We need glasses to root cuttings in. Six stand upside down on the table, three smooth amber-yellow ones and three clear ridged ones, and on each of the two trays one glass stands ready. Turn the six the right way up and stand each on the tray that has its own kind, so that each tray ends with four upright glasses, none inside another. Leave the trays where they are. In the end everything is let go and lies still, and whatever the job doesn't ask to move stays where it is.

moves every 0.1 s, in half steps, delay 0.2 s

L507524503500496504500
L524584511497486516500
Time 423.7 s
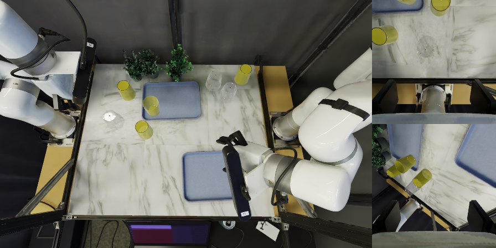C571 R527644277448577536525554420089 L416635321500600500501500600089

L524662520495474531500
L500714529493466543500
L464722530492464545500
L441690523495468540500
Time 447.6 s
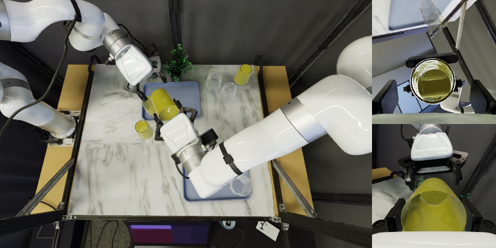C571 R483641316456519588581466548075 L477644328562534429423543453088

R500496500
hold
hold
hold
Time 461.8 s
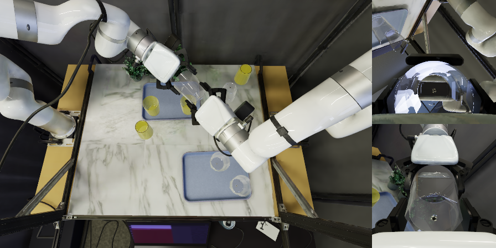C571 R507638329445512582559436549071 L505641334577531444439562450081

R511486485483518485505 L487484514479520484490
R509476480480520486500 L487486523475522482490
R509476480481520489500 L488484521478522481490
R503486488489512495500 L495494515487512490490
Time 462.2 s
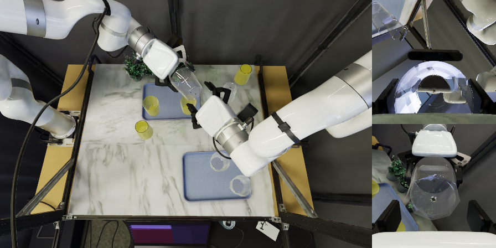C571 R510637327453523586558435549088 L503638336573518434439562450081

R498492495 L503502508
hold
hold
hold
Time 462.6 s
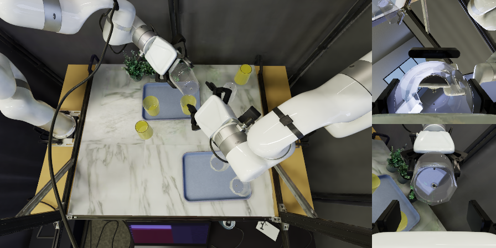C571 R510634325460530587560437549088 L502637338568508427439562450081

hold
R504508506499502497500
R513528524493506490500
R527556550487514481500
R545578569479520475500
R561596577470526470500
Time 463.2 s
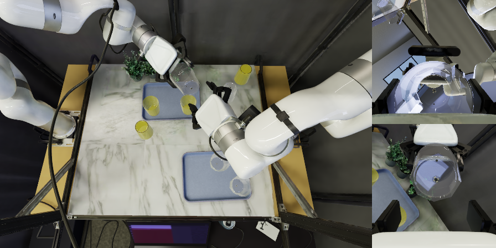C571 R512639328465536587558435550088 L502637338568508427439562450081

R576604579462532472500
R585610573456536475500
R592608563450538479500
R591600551447540486500
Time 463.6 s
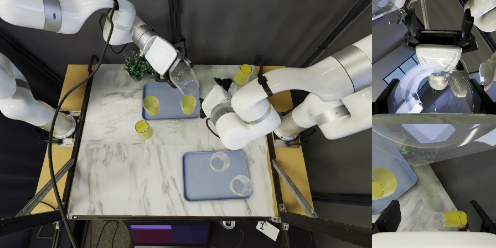C571 R526660343492562578554437555088 L502637338568508427439562450081

R583590539447542495500
R572578531447544504500
R559564530453546511500
R547548531458546518500
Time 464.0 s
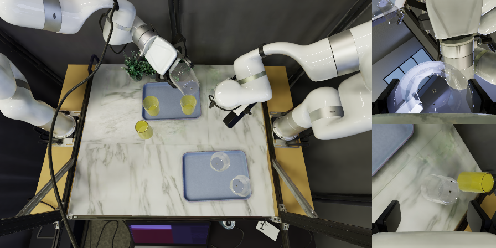C571 R543681352516588545567457560088 L502637338568508427439562450081

R536538532466544522500
R529528538476542524500
R524520538481538522500
R523514537487532518500
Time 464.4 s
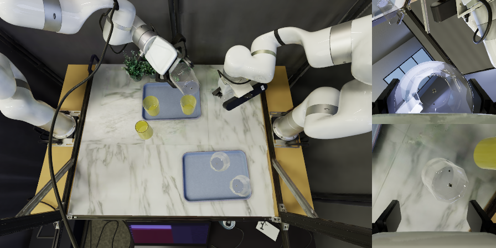C571 R551690358511599513589484544088 L502637338568508427439562450081

R517508530493522515500
R512504517497514507500
R506502507499506502500
hold
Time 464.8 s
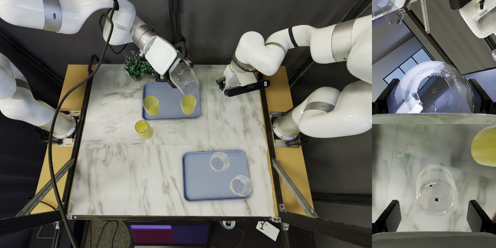C571 R555693364500600503597499526088 L502637338568508427439562450081

hold
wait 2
L501508494504502502490
L502530477515506500490
L506560454531514499490
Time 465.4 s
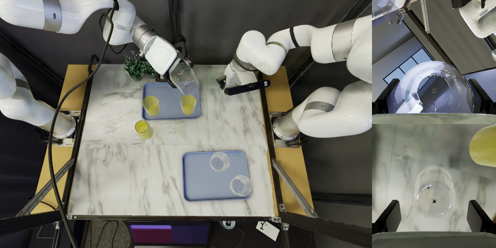C571 R555693365499600503597500525088 L502637338568509427439562450081

L505586436545524499490
L504604425555532495490
L502614419564540490490
L499618416571548484490
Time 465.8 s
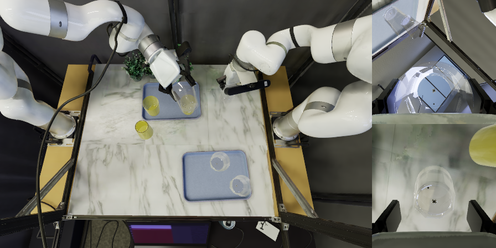C571 R555693365500600503597500525088 L503652327558529424435573478081

L502614419577558476490
L508604422578566470490
L516588423574572464490
L525572421572576459490
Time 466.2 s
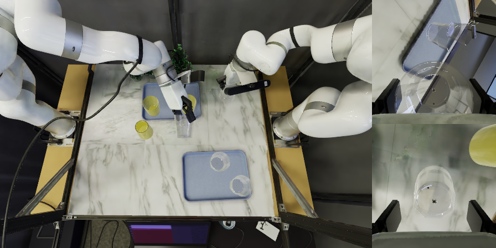C571 R555693365500600503597500525088 L503677310536564432453575546081

L532554418567576456490
L534536412560576457490
L535520410552570460490
L532510411542564462490
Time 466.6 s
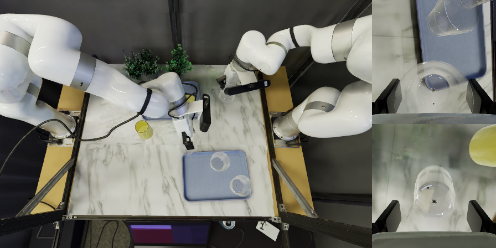C571 R555693365500600503597500525088 L508691293527585455515542589081

L524502421533554467490
L515500439524538476490
L509500462513522486490
L504500486504508495490
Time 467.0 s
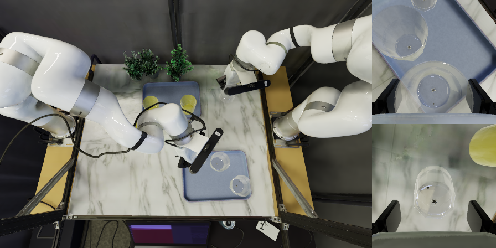C571 R555693365500600503597500525088 L514693276534589468561505579081

hold
hold
hold
hold
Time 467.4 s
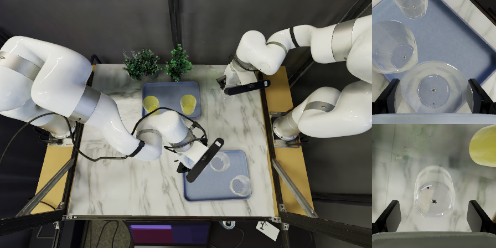C571 R555693365500600503597500525088 L515693273535588469566500575081

R500512500 L502508501
R500524500 L502518501
R503530497 L499524502
R502530496497500501500 L500524500
R501520498 L500516500
R503520499 L500516500
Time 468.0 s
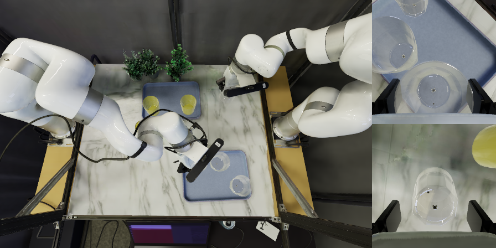C571 R555697365499600503597500525088 L515696273535588469566500575081

R500522500 L500518500
R503522497499500497494 L498516499
R503518499501500498494 L498508499
R500508500500500500460 L500502500500498500514
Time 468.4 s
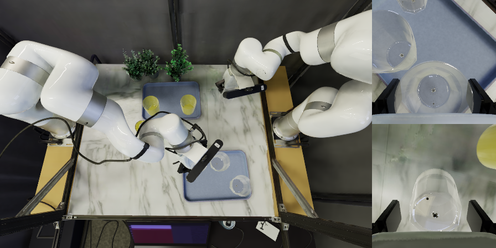C571 R555702365499600502597501525087 L515699273535588469566500575081

R502500496498500499462 L500502500500498500508
R498496499500500500473 L500500500500500500507
R497494501500500500480 L499498502
R498484499495500502480 L499488502
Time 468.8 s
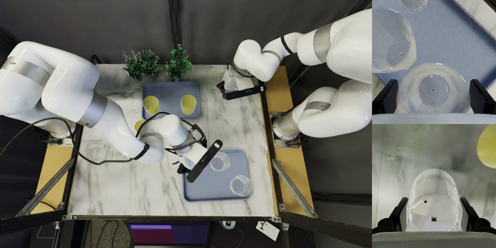C571 R555703365499600502597500525067 L515700273536588470565500576087

R497474501491500505480 L500478500502500501500
R495468502481502509490 L502474501505500504500
R496468500468504512490 L502474501506500507500
R494466504464506512490 L504472502506500507500
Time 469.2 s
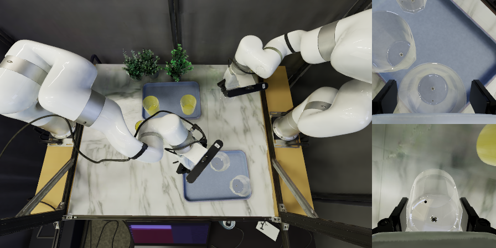C571 R556700364498600495597503525067 L515697273534589471565500576088

R494468504465504510490 L504472502508500506500
R493468506465504510490 L505472503508500506500
R496470505465504510490 L504472500506500507500
R495470506464504512490 L504472502506498507500
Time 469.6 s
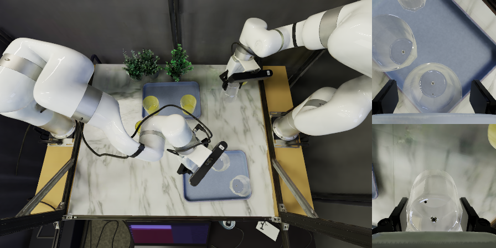C571 R555694363490594469596517521067 L515693273528593475566500575088

R496470505464504512490 L504472502506498505500
R497472505465504510490 L504474502506500505500
R497472505465504510490 L504474500506500507500
R497484505480504506490 L504484500
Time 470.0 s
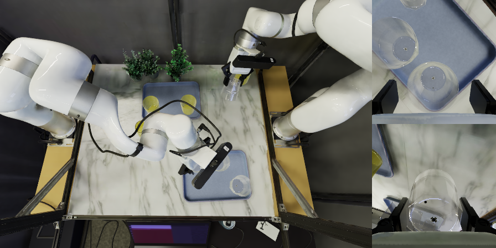C571 R555687363482581444595530512067 L514687273523595480565500576088

R497498507 L505492498
hold
hold
hold
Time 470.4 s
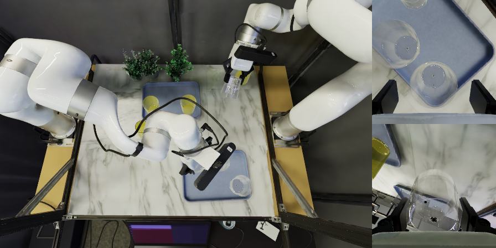C571 R555685363478573435594534506067 L515685273521596482565500576088

hold
R502500477490504498490
R509500418462516491490
R516492351429528482490
R515470315405536476490
R505436317391540474490
R496410348390540476490
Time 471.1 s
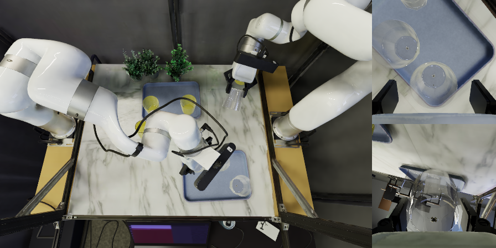C571 R555682341471546416595523480067 L515685273521596482565500576088

R490402394402534479490
R489414438421528485490
R494448471451518493490
R499482488482506496490
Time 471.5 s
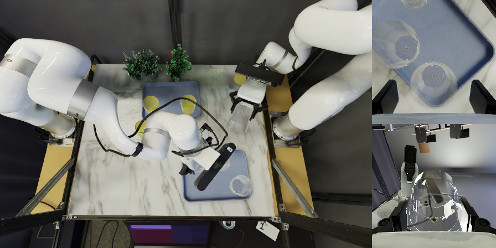C571 R553663314450486415586481453067 L515685273521596482565500576088

R500498496
hold
hold
hold
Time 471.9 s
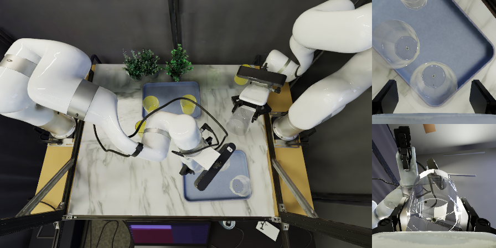C571 R553658312445475420583471452067 L515685273521596482565500576088

hold
L501498503503504499500
L509494509511516494500
L519488516520528490500
L530480521529540489500
L539472529539548487500
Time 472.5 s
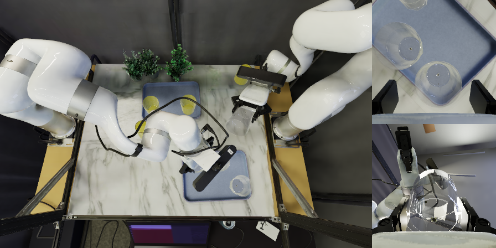C571 R553658311445475420583471452067 L516684275522596486572493570088

L551462537544554485500
L555454543551556486500
L560446547554556488500
L559438549555554490500
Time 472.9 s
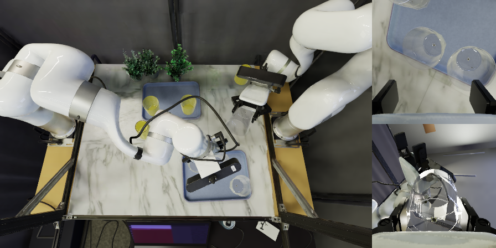C571 R553658311445475420583471452067 L525678282530595507590470531088

L558430551555546490500
L553428547554540492500
L548432540551534495500
L538440533541526497500
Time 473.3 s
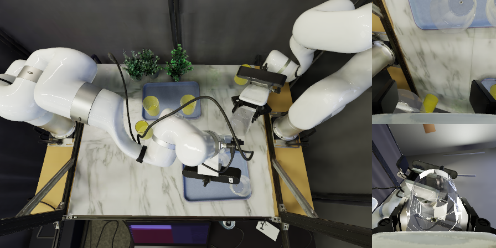C571 R553658311445475420583471452067 L537664294543584532590461479088

L527452523529518498500
L516470514518510499500
L506488505507504499500
hold
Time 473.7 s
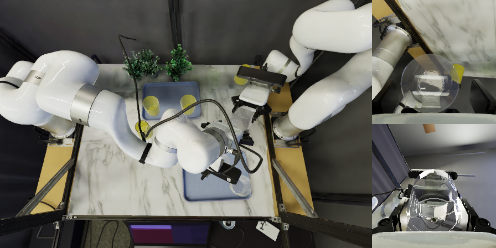C571 R553658311445475420583471452067 L544653300552572546583470454088

hold
hold
hold
L506508505
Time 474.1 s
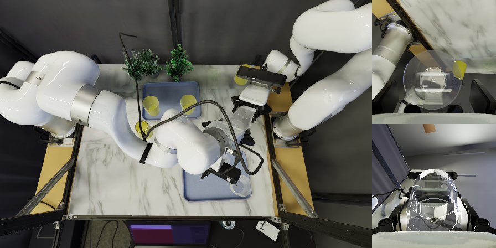C571 R553658311445475420583471452067 L544652301553571546583470452088

L513518510
L515524516
L516522514
L514518513
L512518512
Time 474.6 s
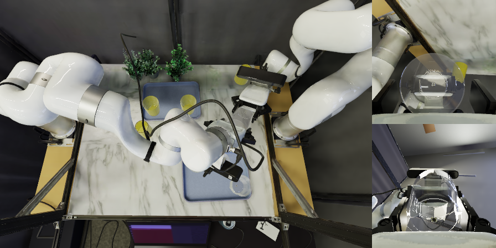C571 R553658311445475420583471452067 L547656302553571546583470452088

L509516509
L509512509
L509510509
L506506507500498500460
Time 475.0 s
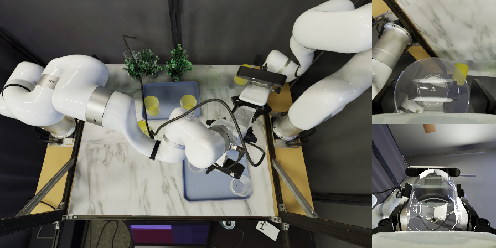C571 R553658311445475420583471452067 L549659304553571546583470452088

L502504501500498500460
L500502500500500500466
L499502502499500502466
L499502502499500502466
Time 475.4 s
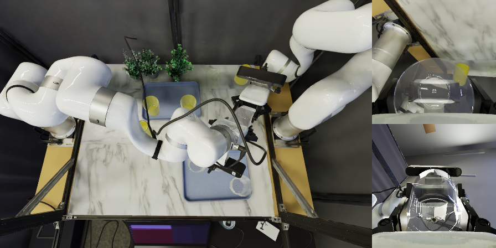C571 R553659311445475420583471452067 L550660305553571547583470452081

R501498503500500500523 L500500500
R503496503500500500523 L498498499
R508492512512496492519 L495488496486504507490
R511490518526492486505 L493478490471510515490
